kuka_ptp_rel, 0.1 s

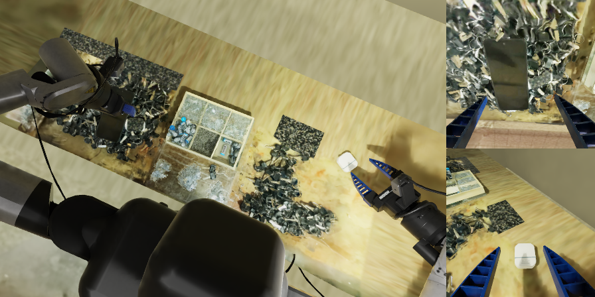R joints -4 -62 -3 -78 56 -69 1, 389 -324 95, 44 76 -47, 86 -50 0, 64. L joints -86 112 -96 -123 -82 -65 -124, 253 394 107, 1 0 -100, 11 -99 1, 101. Camera 137 -3 1020, 15 7 -99, 41 -91 0

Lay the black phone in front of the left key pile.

R: GRIP(64.5)
L: PTP_REL {A1 0.71, A2 -0.23, A3 -0.77, A4 0.73, A5 -0.46, A6 1.52, A7 1.15}
L: GRIP(102.0)
